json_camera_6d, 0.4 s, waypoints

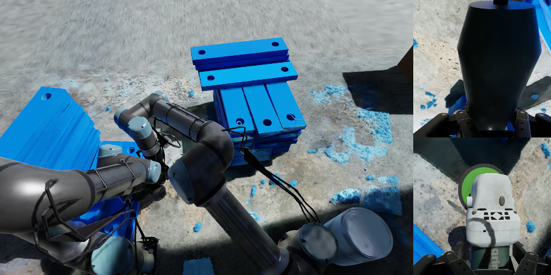R -195 159 1050, 15 65 74, 68 48 -56, 80. L -214 178 1042, 53 -2 85, -69 -59 42, 59. Camera 1168, -3 -56 -83
{"right": {"position": [-0.195, 0.159, 1.050], "rotation": [0.722, -0.583, 0.372, 0.676, 0.481, -0.558], "gripper": 0.080}, "left": {"position": [-0.214, 0.178, 1.042], "rotation": [-0.494, 0.808, 0.321, -0.692, -0.589, 0.417], "gripper": 0.059}}

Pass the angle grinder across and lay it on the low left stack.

{"right": {"position": [-0.197, 0.136, 1.028], "rotation": [0.722, -0.583, 0.372, 0.676, 0.482, -0.557], "gripper": 0.080}, "left": {"position": [-0.214, 0.178, 1.041], "rotation": [-0.493, 0.808, 0.323, -0.691, -0.590, 0.419], "gripper": 0.019}}
